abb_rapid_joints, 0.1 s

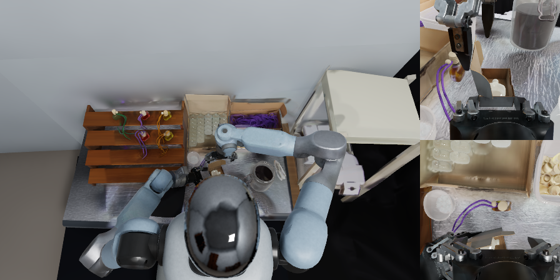R joints 20 63 -71 99 159 -22 71, 395 -11 78, -1 7 -100, 13 -99 -7, 103. L joints 65 -55 -5 -105 -3 21 42, 350 22 13, 29 -73 -62, -93 -36 0, 60. Camera -33 16 1281, 41 2 -91, 3 -100 -1
T_ROB_R: MoveAbsJ [19.7,63.0,-70.7,98.9,159.4,-22.5,71.1], vmax, fine, tool0;
T_ROB_R: g_MoveTo 103.1;
T_ROB_L: MoveAbsJ [65.4,-55.1,-5.4,-105.4,-2.8,21.2,41.6], vmax, fine, tool0;
T_ROB_L: g_MoveTo 60.1;

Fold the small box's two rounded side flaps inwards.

T_ROB_R: MoveAbsJ [19.8,63.8,-70.7,98.5,158.5,-25.4,70.2], vmax, fine, tool0;
T_ROB_L: g_MoveTo 57.7;
